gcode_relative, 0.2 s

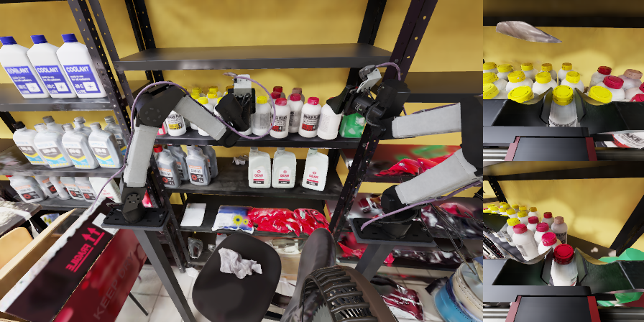R 364 -276 162, 85 51 16, 51 -86 0, 47. L 405 70 152, 95 5 30, 4 -100 1, 46. Camera -416 -8 443, 80 9 -59, 9 -100 -3

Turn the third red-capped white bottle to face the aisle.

T1 G91 G1 X0.8 Y-4.7 Z1.7 A0.7 B0.9 C-3.0 S27.8
T2 G91 G1 X0.0 Y0.0 Z0.0 A0.0 B0.0 C0.0 S28.3
